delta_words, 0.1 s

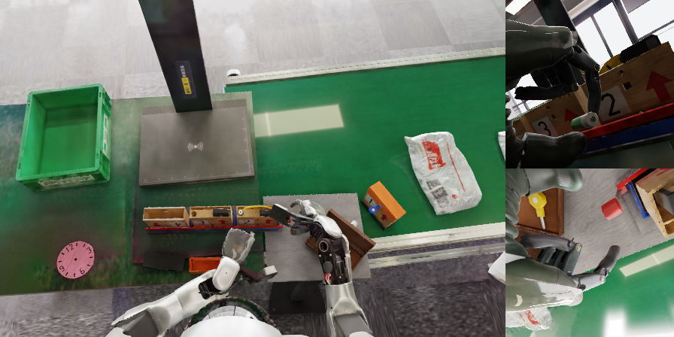R 128 1194 381, -41 90 -10, 0 11 99, 70, tips 23 101 125, 22 183 122, 2 108 56, -15 114 66, -36 110 60. L -32 1207 308, -4 88 47, -52 38 -77, 12, tips 21 -117 119, 23 -138 121, 2 -109 60, -15 -115 69, -37 -114 64. Camera 1300, -1 90 43, 100 1 0

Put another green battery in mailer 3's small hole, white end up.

R right 0 open 3t500500500i500499500 L left 8 up 12 away 1 tipaway 1 ccw 2 tipright 4 close 12t500500500m500500500
